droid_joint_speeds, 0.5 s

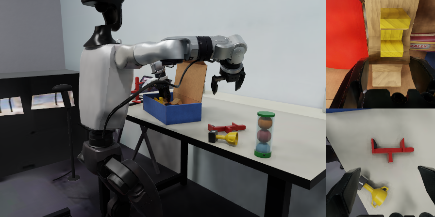R joints -6 -96 -2 26 41 0 81, 245 -329 166, 37 45 -81, 87 -46 14, 73. L joints -89 43 -77 24 37 -59 -53, 324 68 62, 22 -8 -97, 29 96 -1, 48. Camera -491 -902 317, 62 75 -23, 77 -64 0

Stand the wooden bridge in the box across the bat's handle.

[-0.47, -0.03, 0.40, -0.16, -0.66, 0.06, -0.01, 0.08, 0.03, -0.03, -0.01, 0.01, 0.06, 0.01, 0.05, 0.24]
